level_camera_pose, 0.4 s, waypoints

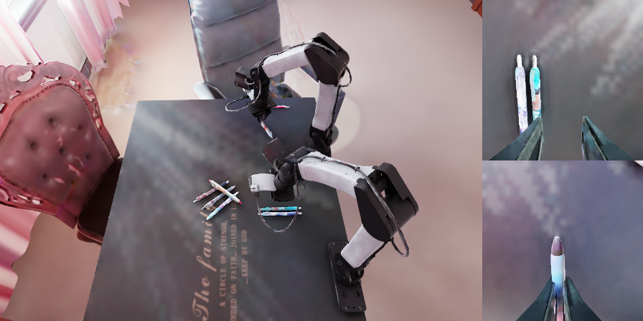R 79 902 832, 3 100 -1, 90 -2 44, 9. L 112 873 476, -17 98 15, -7 -16 99, 36. Camera 948, 0 82 57, 100 0 0
R520726458503600499590498544009 L528718369483598515493484599036

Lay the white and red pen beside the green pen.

R517721453502600490594495466004 L520712384455582536490456589036
